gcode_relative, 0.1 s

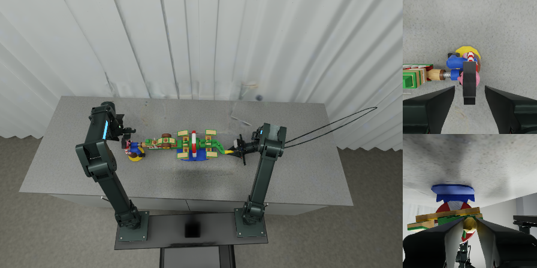R 339 -204 84, 0 90 -43, -100 0 0, 18. L 381 344 198, 0 0 -100, 0 100 0, 45. Camera -93 -45 1137, 46 -1 -89, -3 -100 -1

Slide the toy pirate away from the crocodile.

T1 G91 G1 X0.0 Y0.0 Z0.0 A0.0 B0.0 C0.0 S1.9
T2 G91 G1 X0.1 Y-0.4 Z-3.1 A0.0 B0.0 C0.0 S46.5
